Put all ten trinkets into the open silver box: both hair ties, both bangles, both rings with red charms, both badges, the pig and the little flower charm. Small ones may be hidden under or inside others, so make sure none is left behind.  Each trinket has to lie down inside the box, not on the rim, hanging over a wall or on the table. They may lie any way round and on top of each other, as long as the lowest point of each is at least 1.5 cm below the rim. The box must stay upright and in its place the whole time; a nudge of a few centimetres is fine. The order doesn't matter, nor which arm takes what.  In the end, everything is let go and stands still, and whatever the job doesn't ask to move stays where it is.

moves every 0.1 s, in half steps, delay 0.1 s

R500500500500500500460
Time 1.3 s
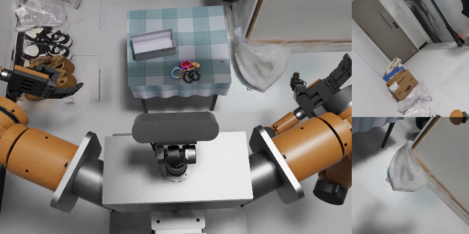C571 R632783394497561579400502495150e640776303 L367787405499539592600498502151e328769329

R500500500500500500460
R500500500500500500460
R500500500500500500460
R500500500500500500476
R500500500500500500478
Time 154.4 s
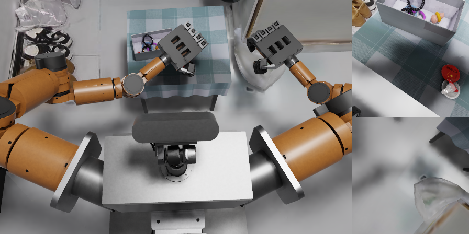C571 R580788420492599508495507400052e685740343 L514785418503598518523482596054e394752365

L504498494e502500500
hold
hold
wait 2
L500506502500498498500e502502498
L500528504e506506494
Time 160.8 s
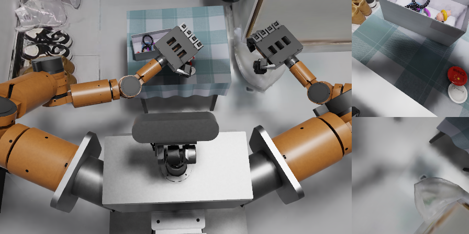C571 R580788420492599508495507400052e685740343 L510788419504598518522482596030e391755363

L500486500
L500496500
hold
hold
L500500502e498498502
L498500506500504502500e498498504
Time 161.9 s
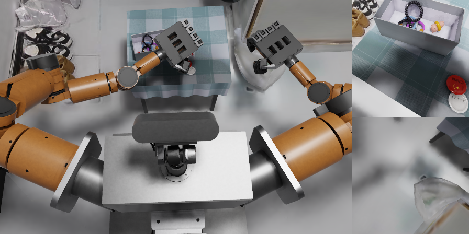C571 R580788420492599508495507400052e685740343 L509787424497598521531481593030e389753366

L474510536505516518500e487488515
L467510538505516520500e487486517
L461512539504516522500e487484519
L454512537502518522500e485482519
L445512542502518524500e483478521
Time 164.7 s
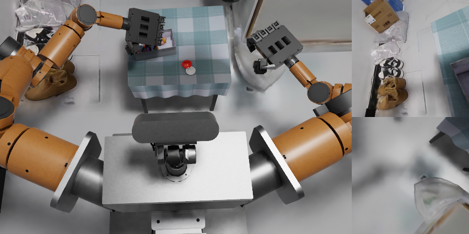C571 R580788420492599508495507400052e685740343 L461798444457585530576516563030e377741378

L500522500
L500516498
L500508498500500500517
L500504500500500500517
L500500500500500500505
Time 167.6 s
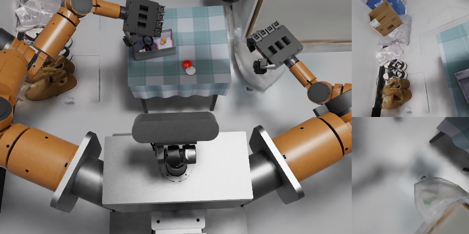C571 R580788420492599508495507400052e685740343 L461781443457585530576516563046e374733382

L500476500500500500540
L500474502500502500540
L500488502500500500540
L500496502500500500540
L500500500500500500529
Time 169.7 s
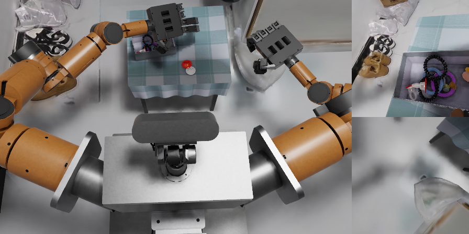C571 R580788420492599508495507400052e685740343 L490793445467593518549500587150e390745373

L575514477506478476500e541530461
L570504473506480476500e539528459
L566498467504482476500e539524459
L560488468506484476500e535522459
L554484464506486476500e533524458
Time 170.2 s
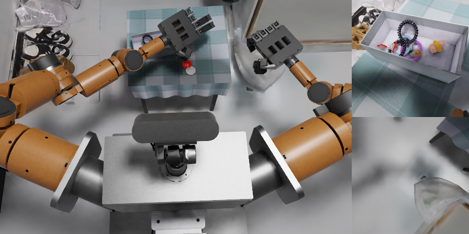C571 R580788420492599508495507400052e685740343 L509793439486597519528486595150e400752363

L542480471509486479500e528518464
L538482469505490482500e524512470
L530482474503492484500e518510475
L519486481503494488500e513506483
L511492487502498494500e505504490
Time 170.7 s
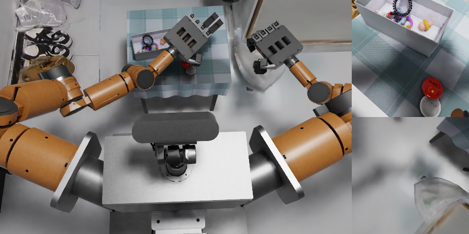C571 R580788420492599508495507400052e685740343 L519788432502597523514477596150e407756355

L504498496e502502496
hold
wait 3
L498512500
L494524500
L490526501
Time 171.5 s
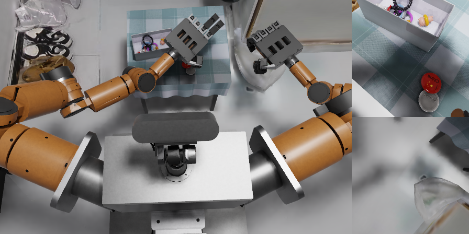C571 R580788420492599508495507400052e685740343 L519789431504597524513476596150e407756354

L494516500
L494518502
L492524503
L490526503
L492526501
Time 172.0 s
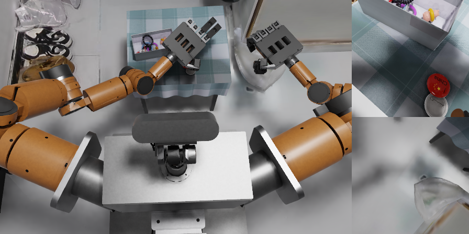C571 R580788420492599508495507400052e685740343 L518795431503597524513476596150e406756355

L492526501
L492526503
L494518502
L496518500
L498524500
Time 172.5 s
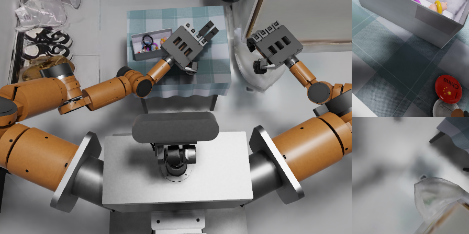C571 R580788420492599508495507400052e685740343 L516801431503597524513476596150e406755356

L498526500
L498514500
L500512500
L500516500
L497512492
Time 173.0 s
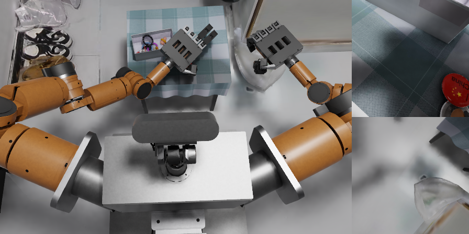C571 R580788420492599508495507400052e685740343 L515807431503597524513476596150e407754356

L495508486
L491506481
L488502477
L491502483
L485502489
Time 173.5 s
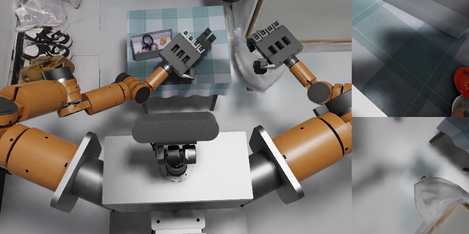C571 R580788420492599508495507400052e685740343 L513808427503597524513476596150e404758354

L477500490
L477502490
L477504490
L475502490
L478502494
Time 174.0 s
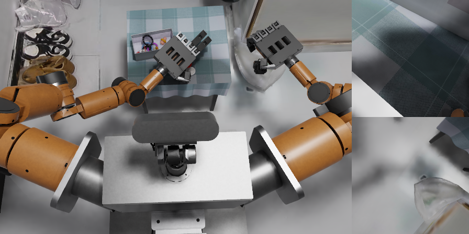C571 R580788420492599508495507400052e685740343 L508808424503597524513476596151e397763352

L478502494
L475500492
L477502492
L477502492
L475502492
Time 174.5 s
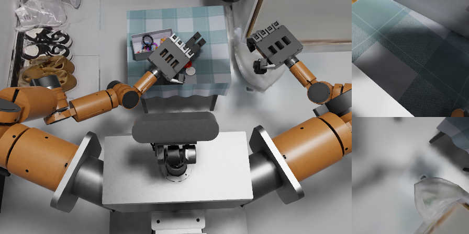C571 R580788420492599508495507400052e685740343 L502808422503597524513476596151e389766350

L477502492
L477502492
L475500492
L478500494
L477502492
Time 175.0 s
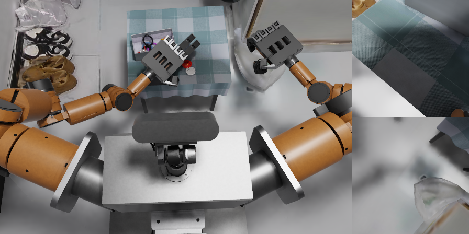C571 R580788420492599508495507400052e685740343 L496808420503597524513476596151e383769348

L475502490
L477502492
L478502494
L475500492
L481500493
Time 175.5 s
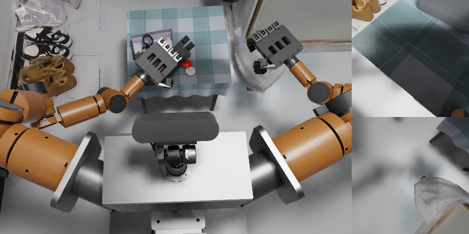C571 R580788420492599508495507400052e685740343 L490808418503597524513476596151e377771346

L492490497
L498478500
L500480500
L500478500
L500474500
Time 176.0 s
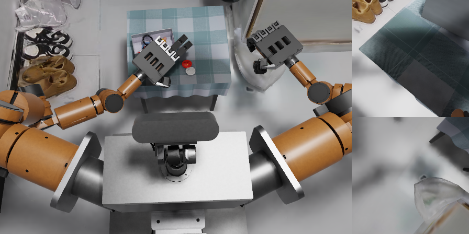C571 R580788420492599508495507400052e685740343 L488804417503597524514476596151e374772344

L500472500
L500472500
L500476500
L502476498500500498495
L502474498500500500495
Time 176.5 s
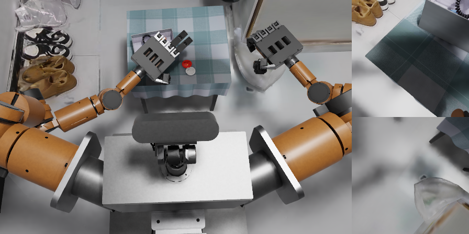C571 R580788420492599508495507400052e685740343 L488797417503597524513476596148e375774341

L500476500500500500495
L500486500498500498495
L500496500500500500495
L500500500500500500495
L500500500500500500495
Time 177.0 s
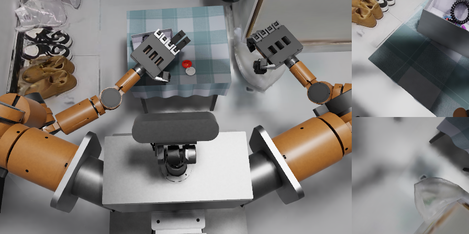C571 R580788420492599508495507400052e685740343 L488793417503597524514476596135e377775338

L500500500500500500495
L500500500500500500495
L500500500500500500495
L500500500500500500495
L500500500500500500495
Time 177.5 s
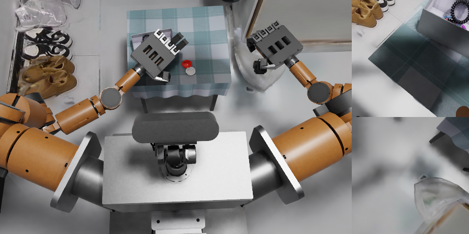C571 R580788420492599508495507400052e685740343 L488793417503597524514476596123e377775338

L500500500500500500495
L500500500500500500495
L500500500500500500495
L500500500500500500495
L500500500500500500495
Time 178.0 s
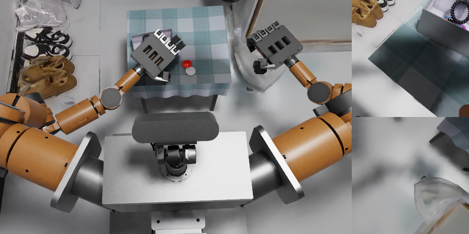C571 R580788420492599508495507400052e685740343 L488793417503597524514476596110e377775338

L500500500500500500495
L500500500500500500495
L500500500500500500495
L500500500500500500495
L500500500500500500495
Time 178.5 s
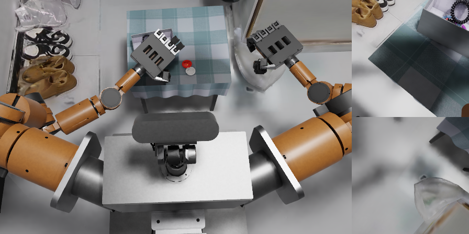C571 R580788420492599508495507400052e685740343 L488793417503597524514476596097e377775338

L500500500500500500495
L500500500500500500495
L500500500500500500495
L500500500500500500495
L500500500500500500495
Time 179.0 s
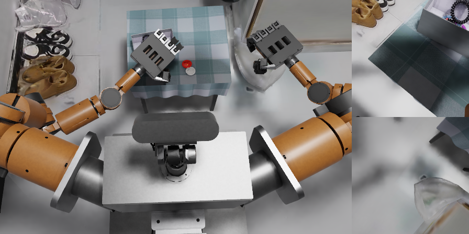C571 R580788420492599508495507400052e685740343 L488793417503597524514476596084e377775338

L500500500500500500495
hold
hold
hold
L503504480502506500500e483496509
L505514431504518500500e446488528
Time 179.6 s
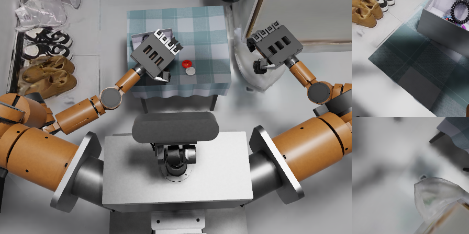C571 R580788420492599508495507400052e685740343 L488793416504597524514476596078e376775339

L497528398504528500500e421478540
L490532412502524500500e434478533
L492516464502510502500e473490514
L498502494
hold
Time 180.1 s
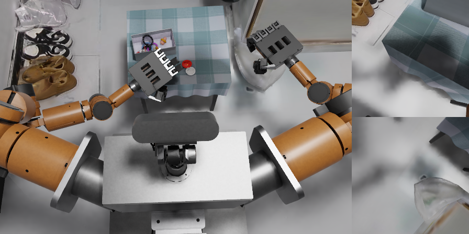C571 R580788420492599508495507400052e685740343 L488798399508596525529474592078e364771345

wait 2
L504502502498500500500e506500502
L519508507492500499500e519494515
L537512511486500499500e534486532
L549512517480500499500e549476543
L558512522476500500500e558468550
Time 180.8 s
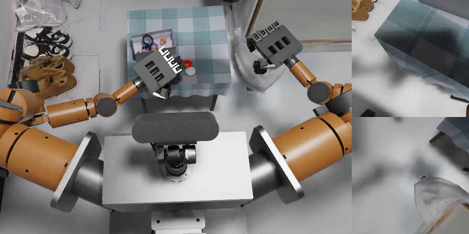C571 R580788420492599508495507400052e685740343 L493800401508598517529482594078e369768349

L560510530476500500500e566458556
L559506538478498502500e568448555
L553498546482494503500e570442553
L546490553484492503500e567438545
L534482556488492505500e559440538
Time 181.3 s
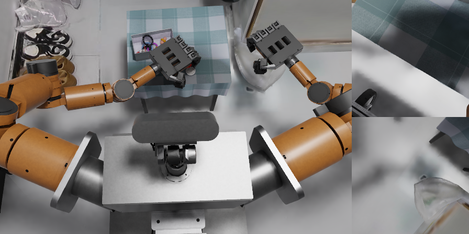C571 R580788420492599508495507400052e685740343 L507803411507600495525503597078e385757363

L526476552492492505500e548446529
L519478541494492502500e535458520
L510484525e521474511
L505492510e506490504
hold
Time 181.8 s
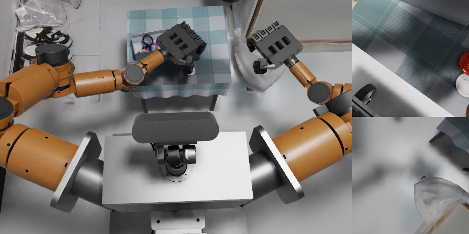C571 R580788420492599508495507400052e685740343 L512798422505599490519509598078e395746369

hold
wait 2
L494512496
L490522495
L488526495
L490516499
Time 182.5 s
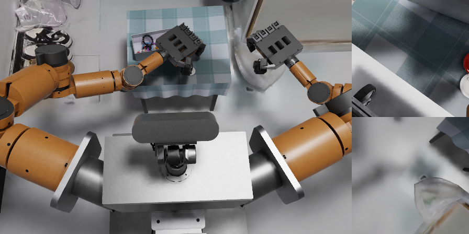C571 R580788420492599508495507400052e685740343 L511801421505599490520509598078e395747369

L492518499
L492524497
L490528497
L490528497
L490524497
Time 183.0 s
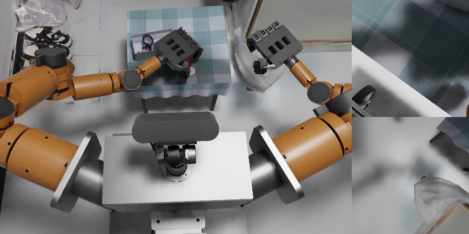C571 R580788420492599508495507400052e685740343 L509807420505599490520509598078e393749368

L494524498
L498528500
L496522498
L494514494
L487508489
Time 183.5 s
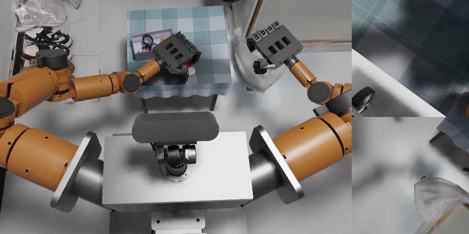C571 R580788420492599508495507400052e685740343 L508813419505599490520509598078e393750367

L483502485
L481502483
L479502481
L483502483
L483502483
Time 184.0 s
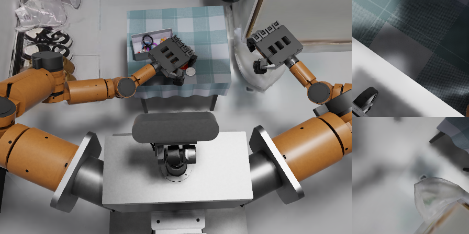C571 R580788420492599508495507400052e685740343 L503813415505599490520509598078e387753366

L481502481
L483502485
L483502485
L479500481
L481502483
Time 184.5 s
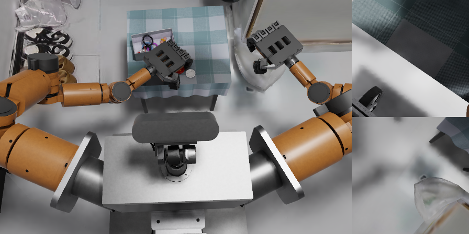C571 R580788420492599508495507400052e685740343 L498813411505599490520509598078e382755366

L483502485
L481500483
L483502483
L481502483
L479500483
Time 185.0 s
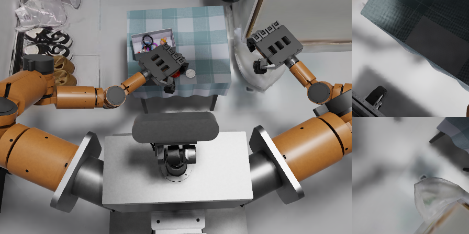C571 R580788420492599508495507400052e685740343 L494814407505599490520509598078e376756365

L483502485
L483502483
L481500481
L483502485
L481502485
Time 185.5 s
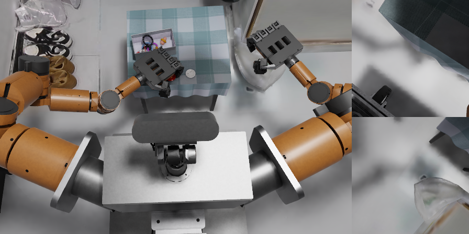C571 R580788420492599508495507400052e685740343 L489813402505599490520509598078e371757365

L479500481
L483502483
L483502485
L479500483
L485502487
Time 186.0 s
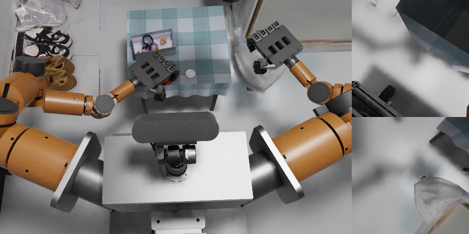C571 R580788420492599508495507400052e685740343 L484813398505599490520509598078e366757364

L489502491
L487500489
L496490494
L504478504502500500500
L504480504
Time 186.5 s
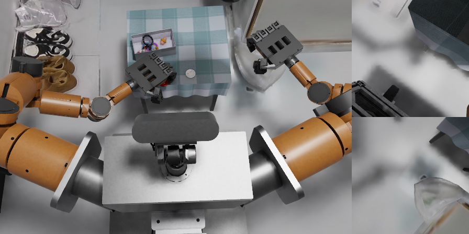C571 R580788420492599508495507400052e685740343 L482812396505599490520509598078e364757364

L508482505512498499500
L511480509522498500500
L515482507526500500500
L515482509528500500500
L513486507528500500500
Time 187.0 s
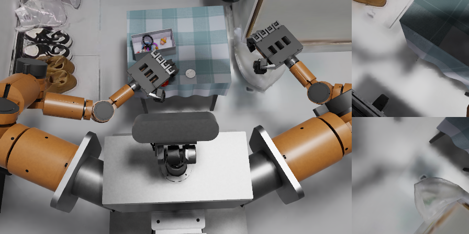C571 R580788420492599508495507400052e685740343 L484807398505600508519492598078e367758363

L513486507526500500500
L508490505518500501500
L506494502512500499500
L504498500506500500500
hold
